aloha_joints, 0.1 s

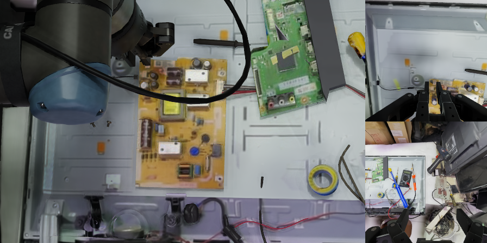R joints -72 -54 -112 -79 83 15, 371 -364 433, 45 -2 -89, 1 -100 2, 88. L joints -88 -116 -97 -59 91 -1, 613 200 97, 0 0 -100, 6 -100 0, 17. Camera 317 -42 995, 22 19 -96, 4 -98 -18
[-1.531, -2.018, -1.695, -1.029, 1.583, -0.015, 0.19, -1.262, -0.949, -1.957, -1.381, 1.441, 0.262, 1.00]

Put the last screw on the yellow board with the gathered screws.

[-1.529, -2.023, -1.700, -1.018, 1.583, -0.013, 0.20, -1.262, -0.949, -1.957, -1.381, 1.441, 0.262, 1.00]
